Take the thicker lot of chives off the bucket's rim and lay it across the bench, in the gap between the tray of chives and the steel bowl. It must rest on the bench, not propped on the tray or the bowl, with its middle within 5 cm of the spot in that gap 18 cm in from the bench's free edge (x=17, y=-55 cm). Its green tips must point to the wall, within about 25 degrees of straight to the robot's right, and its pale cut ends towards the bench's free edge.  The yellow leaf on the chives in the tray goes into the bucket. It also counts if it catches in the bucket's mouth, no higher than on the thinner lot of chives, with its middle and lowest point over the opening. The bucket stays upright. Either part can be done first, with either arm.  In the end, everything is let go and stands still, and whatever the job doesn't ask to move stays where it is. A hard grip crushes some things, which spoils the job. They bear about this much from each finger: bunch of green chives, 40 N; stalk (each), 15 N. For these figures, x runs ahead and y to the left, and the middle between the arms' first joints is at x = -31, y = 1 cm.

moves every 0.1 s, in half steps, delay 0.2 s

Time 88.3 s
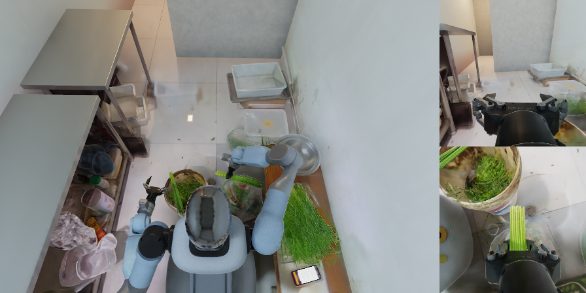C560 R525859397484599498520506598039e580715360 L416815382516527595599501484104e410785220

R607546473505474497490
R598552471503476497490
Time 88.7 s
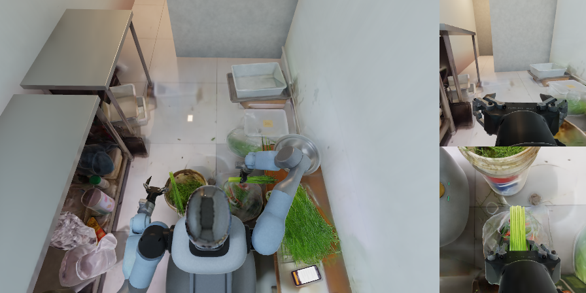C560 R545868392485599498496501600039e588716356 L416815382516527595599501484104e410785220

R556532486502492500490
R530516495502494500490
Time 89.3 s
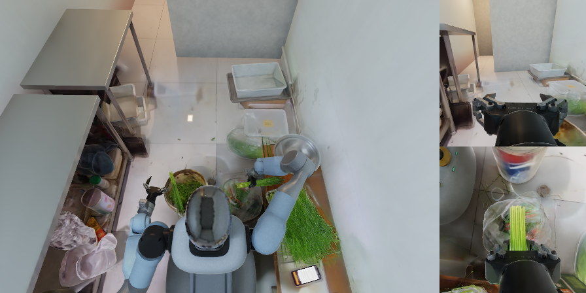C560 R557875389486599498488500599039e592720354 L416815382516527595599501484104e410785220

R504500501
R504500499
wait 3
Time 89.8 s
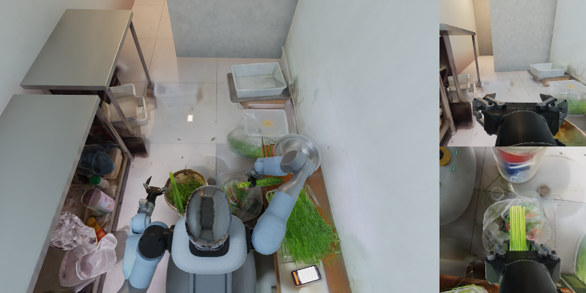C560 R557875389486599498488500599039e592720354 L416815382516527595599501484104e410785220

hold
R519504503
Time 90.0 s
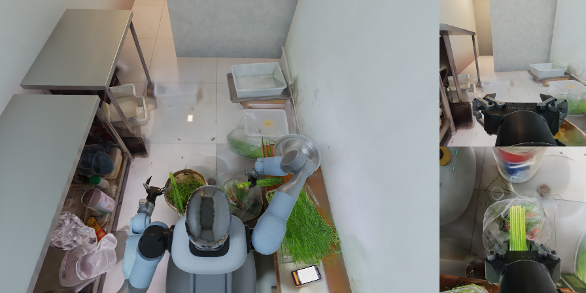C560 R557875389486599498488500599039e592720354 L416815382516527595599501484104e410785220

R538508505
R566514508
R576516508
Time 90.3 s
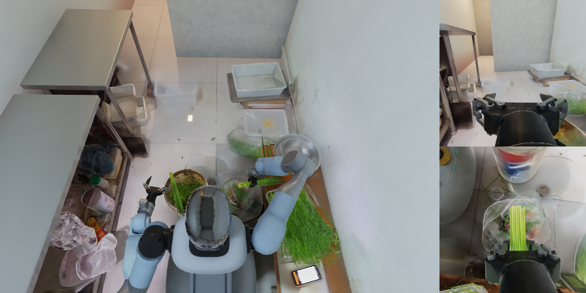C560 R559875390485599499487500599039e593721354 L416815382516527595599501484104e410785220

R583514510
R583510510
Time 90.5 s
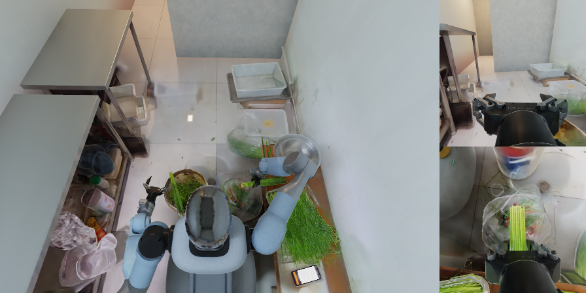C560 R567877391485599498487500599039e595722352 L416815382516527595599501484104e410785220

R581508513e532520478
R583506512e533522475
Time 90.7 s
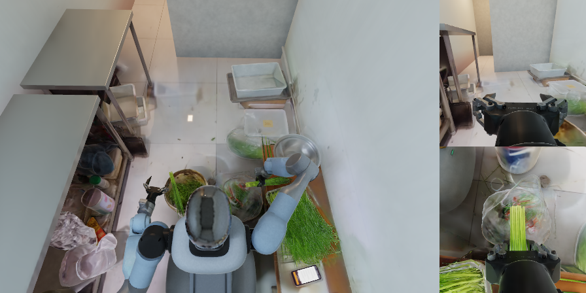C560 R573877391485599498487500599039e597723351 L416815382516527595599501484104e410785220

R580504513
R578502514
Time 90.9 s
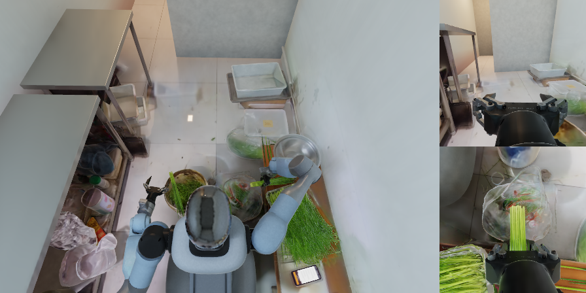C560 R582878392486599498487500599039e600725349 L416815382516527595599501484104e410785220

R581502513
R585504512
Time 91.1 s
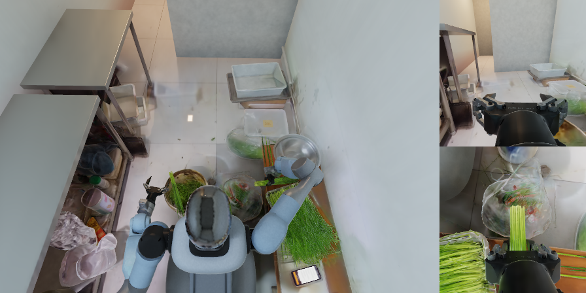C560 R591878394485599498487500599039e603727347 L416815382516527595599501484104e410785220

R575504510
R562502509e515524486
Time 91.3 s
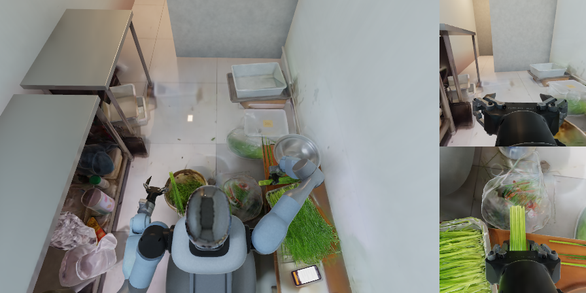C560 R597878395485599498487500599039e603728346 L416815382516527595599501484104e410785220

R534502504e512516489
R511502503
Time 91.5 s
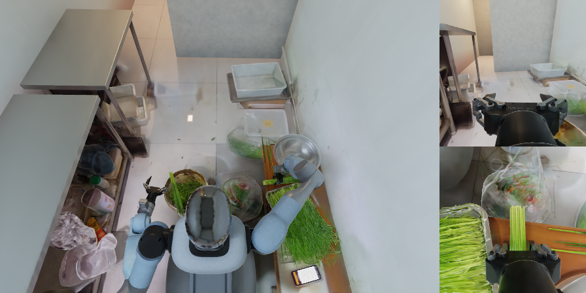C560 R604878396486599498487500599039e605730345 L416815382516527595599501484104e410785220

R496502501
hold
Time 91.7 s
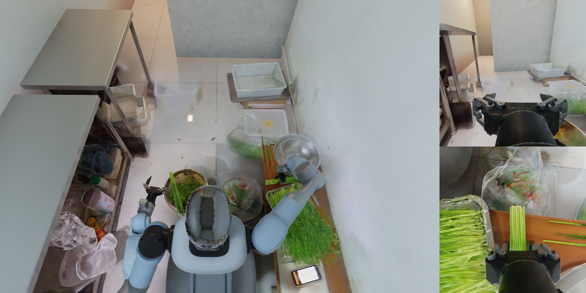C560 R607878396486599499488500599039e606732344 L416815382516527595599501484104e410785220

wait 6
R500506500
R500512500
R500514500
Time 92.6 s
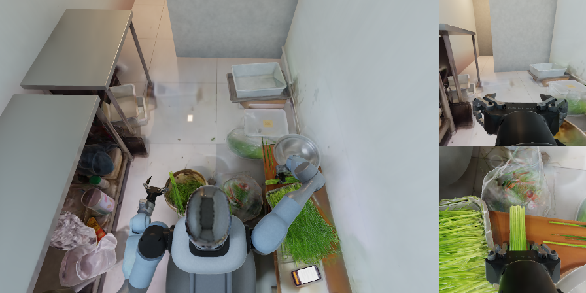C560 R607879396486599498488500599039e605732344 L416815382516527595599501484104e410785220

R499514502
R499514502
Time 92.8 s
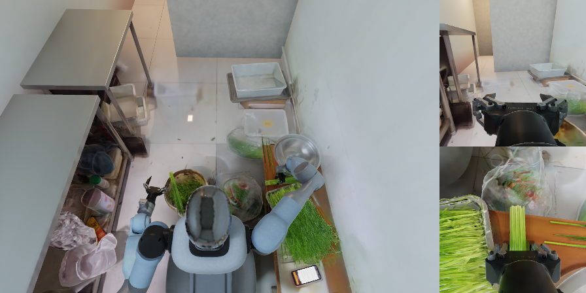C560 R607881396486599498488500599039e605733345 L416815382516527595599501484104e410785220

R500500500
R500500500
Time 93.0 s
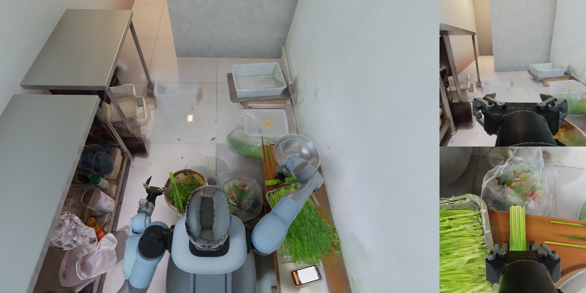C560 R607881396486599498488500599039e605734345 L416815382516527595599501484104e410785220

hold
hold
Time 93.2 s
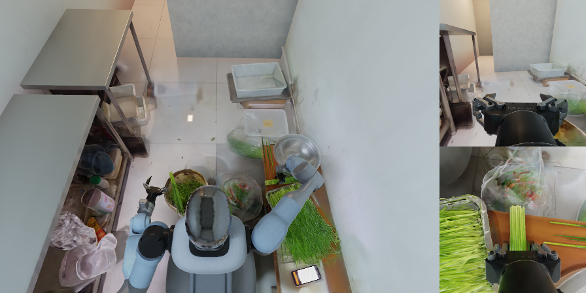C560 R607881396486599498488500599039e605734345 L416815382516527595599501484104e410785220

hold
R502498500500500500518
R502498500500500500518
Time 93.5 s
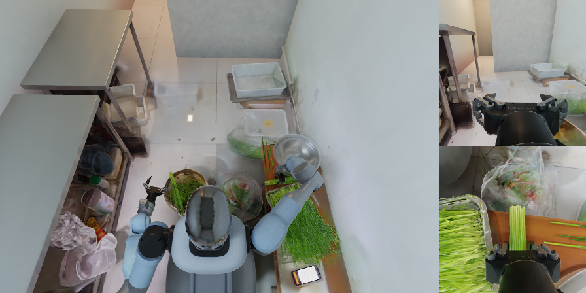C560 R607881396486599498488500599039e605734345 L416815382516527595599501484104e410785220

R502500500500500500514
hold
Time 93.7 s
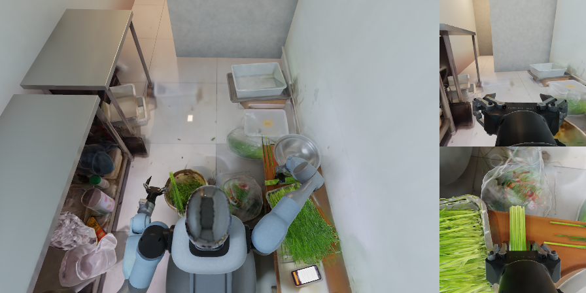C560 R607880396486599498488500599052e605734345 L416815382516527595599501484104e410785220

hold
hold
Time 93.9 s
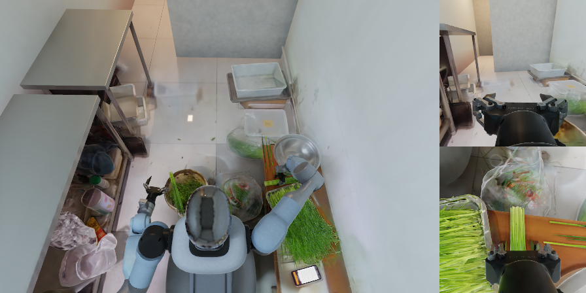C560 R607880396486599498488500599055e605733345 L416815382516527595599501484104e410785220

hold
R502480500
R500458500
R498428500
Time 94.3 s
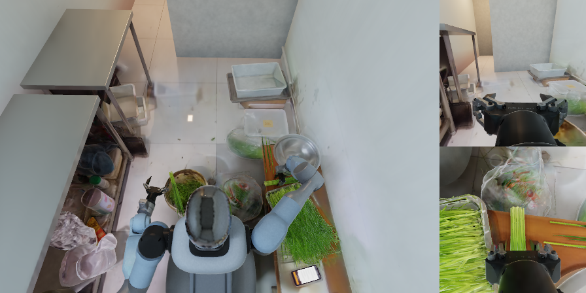C560 R607880396486599498487500599055e606732344 L416815382516527595599501484104e410785220

R493410498
R491394490500502500500
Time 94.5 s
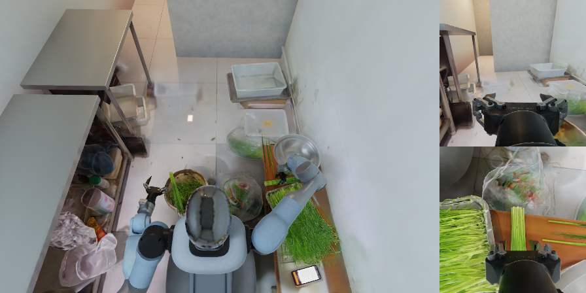C560 R607873396486599498488500599055e608727342 L416815382516527595599501484104e410785220

R489388482500504500500e547428431
R501406456500522500490e562444402
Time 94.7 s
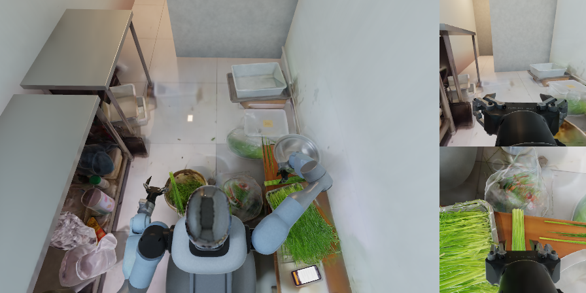C560 R608862395487599498489501599055e611719337 L416815382516527595599501484104e410785220

R511428435502540501490
R518460417500546500481
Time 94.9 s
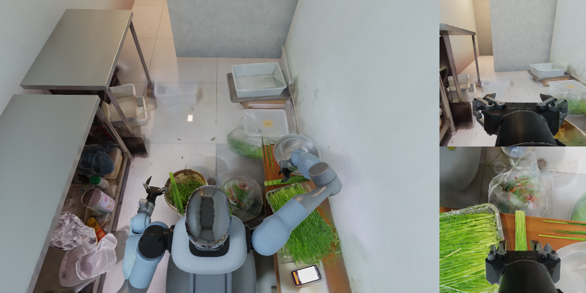C560 R609852391488599499496500600053e617713328 L416815382516527595599501484104e410785220

R520478417500546500486
R523488418500546500481
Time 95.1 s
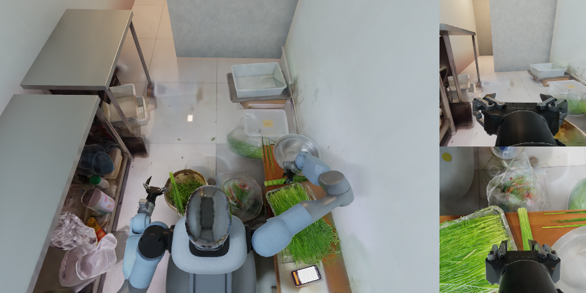C560 R613848383489599501514500599043e623711316 L416815382516527595599501484104e410785220

R525494419500548500487
R523498418500548500491e540622321
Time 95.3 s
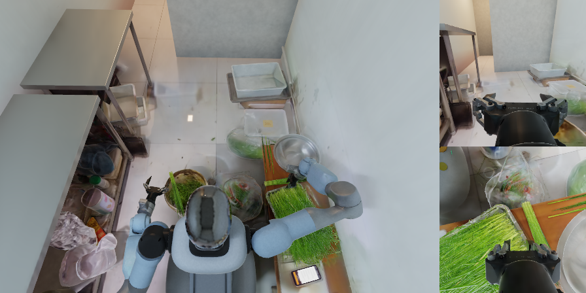C560 R615847376490599502527500596034e627711307 L416815382516527595599501484104e410785220

R519498419500548500500e511720287
R503500431503550503500e478684328
